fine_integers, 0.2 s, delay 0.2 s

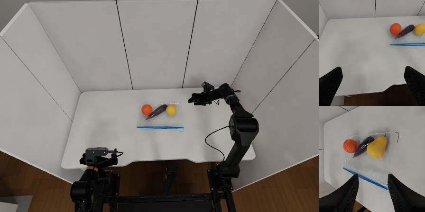R 413 -201 209, 26 61 -75, 8 -78 -62, 47. L 101 288 265, 84 -7 -54, -8 -100 2, 100. Camera -197 43 1056, 57 -3 -82, -5 -100 1
41327,-20057,20909,-24457,195,-3557,4738,10132,28839,26518,27105,-924,14800,9980

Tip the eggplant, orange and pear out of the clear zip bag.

44904,-19582,16187,-23577,746,-2645,4672,10133,28838,26520,27104,-923,14800,9980
